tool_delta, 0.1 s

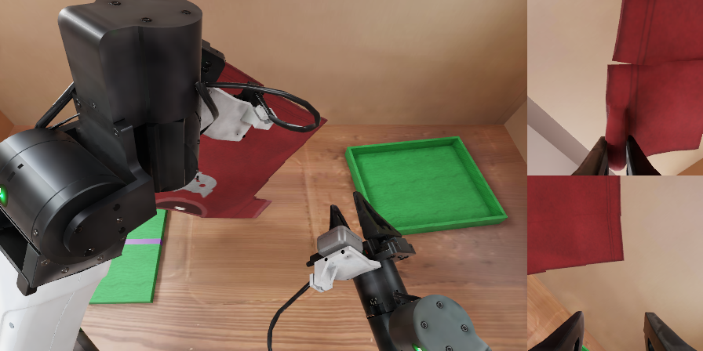R 121 408 214, -23 -6 97, 66 -74 11, 36. L -96 224 317, -11 21 97, -53 82 -23, 11. Camera 783, 0 83 55, 100 0 0

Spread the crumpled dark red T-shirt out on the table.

R500500500500500500499 L498499499501500499489
